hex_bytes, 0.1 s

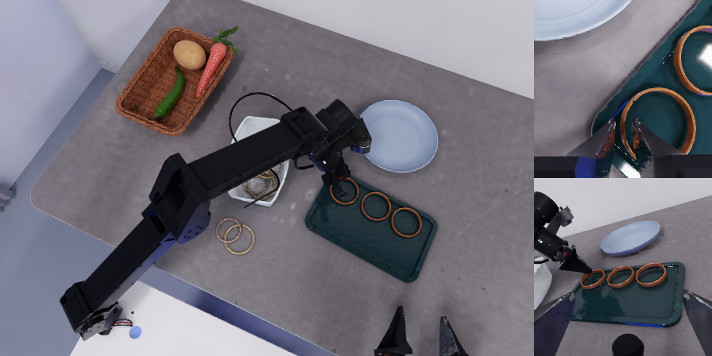R 262 646 -5, 13 18 97, 93 32 -18, 88. L 166 758 302, 48 88 -7, 21 -19 -96, 14. Camera 784, 0 93 36, 100 0 0

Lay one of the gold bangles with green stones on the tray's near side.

80080080080080080000081880D7B8800800800D80
